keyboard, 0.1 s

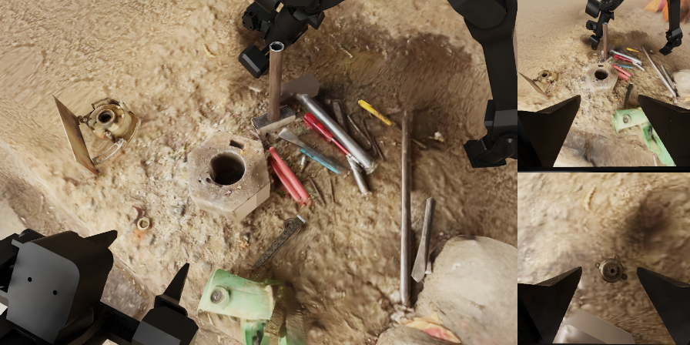R 7 541 547, -36 89 27, 62 1 79, 81. L -123 317 45, 29 67 69, 92 -1 -39, 86. Camera 592, -1 91 41, 100 1 0

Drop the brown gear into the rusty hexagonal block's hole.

R> f4 x1
